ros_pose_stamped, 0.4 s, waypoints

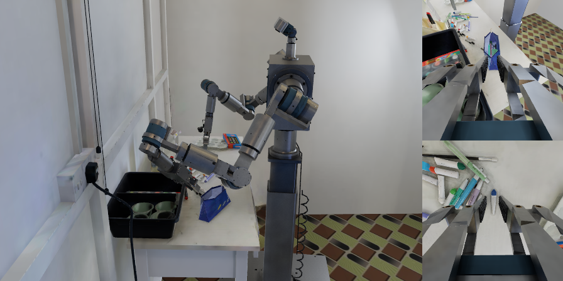R 414 -241 44, 13 2 -99, 13 -99 0, 27. L 345 437 175, -27 -68 -68, -93 36 1, 19. Camera 83 1828 880, 13 -93 -34, -99 -14 0
right_pose: {position: {x: 0.4144, y: -0.2408, z: 0.0440}, orientation: {x: -0.996, y: -0.067, z: -0.065, w: 0.005}}
right_gripper: {position: 0.0267}
left_pose: {position: {x: 0.3454, y: 0.4368, z: 0.1749}, orientation: {x: 0.521, y: -0.754, z: 0.223, w: 0.331}}
left_gripper: {position: 0.0190}

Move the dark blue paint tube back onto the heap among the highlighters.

right_pose: {position: {x: 0.4163, y: -0.2405, z: 0.0213}, orientation: {x: -0.996, y: -0.066, z: -0.063, w: 0.003}}
right_gripper: {position: 0.0262}
left_pose: {position: {x: 0.3454, y: 0.4367, z: 0.1751}, orientation: {x: 0.521, y: -0.754, z: 0.224, w: 0.331}}
left_gripper: {position: 0.0199}
